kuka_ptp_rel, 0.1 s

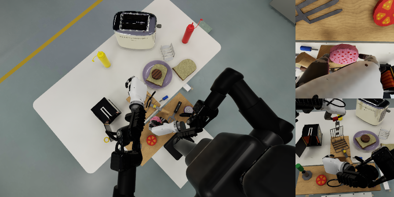R joints 89 -6 -19 110 -132 27 -28, 328 56 77, 50 -8 -86, 6 100 -6, 63, tips -21 102 188, -19 181 202, -34 117 152, -55 123 145, -76 129 139. L joints -95 31 -6 -77 127 -14 -23, 506 34 260, 32 10 -94, 32 -95 1, 27, tips 20 132 171, 22 195 183, 30 145 130, 52 150 125, 74 154 119. Camera 347 99 953, 13 -12 -98, -71 -71 0

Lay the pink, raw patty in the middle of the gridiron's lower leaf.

R: PTP_REL {A1 3.46, A2 -3.42, A3 -0.41, A4 -1.15, A5 -2.20, A6 -5.43, A7 5.93}
R: GRIP(60.5)
L: GRIP(0.0)
